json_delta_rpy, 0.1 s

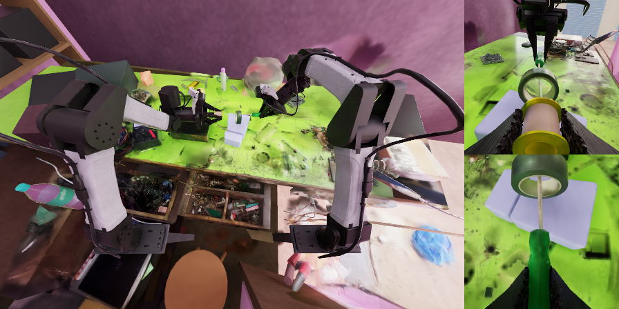R 452 -129 118, -6 59 -80, 100 9 -1, 17. L 433 50 128, 9 -99 -8, -100 -9 4, 34. Camera 6 7 544, 50 -2 -86, 0 -100 3

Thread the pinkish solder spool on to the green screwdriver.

{"right": {"grip": 0.00}, "left": {"position": {"x": 0.5, "y": -0.4, "z": 0.1}, "grip": 0.00}}
